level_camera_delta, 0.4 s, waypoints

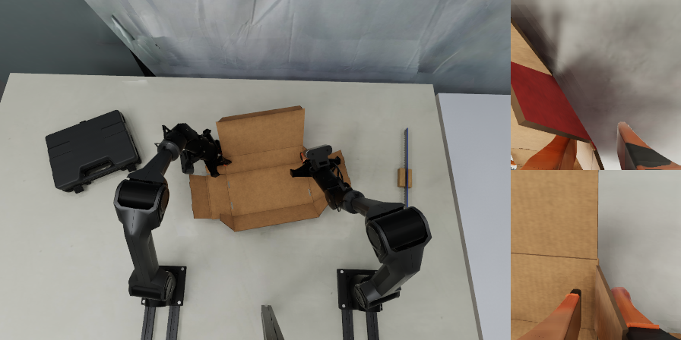R 171 918 345, -27 61 75, 95 7 29, 22. L -98 920 338, 59 80 5, -22 10 97, 31. Camera 971, 0 95 31, 100 0 0

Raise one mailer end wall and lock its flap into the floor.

R508452475501500500501 L503501491499501499487
